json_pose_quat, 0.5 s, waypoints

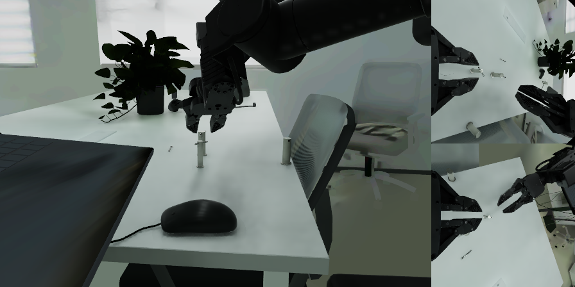R 481 -5 188, 29 53 -80, 87 -49 0, 16. L 503 113 111, 21 -80 -57, -97 -26 1, 32. Camera 399 873 258, 10 -97 -24, -99 -10 0
{"right": {"position": [0.481, -0.005, 0.188], "rotation": [0.162, -0.819, -0.478, -0.273], "gripper": 0.016}, "left": {"position": [0.503, 0.113, 0.111], "rotation": [0.285, 0.704, -0.537, 0.367], "gripper": 0.032}}

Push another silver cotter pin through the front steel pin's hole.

{"done": true}
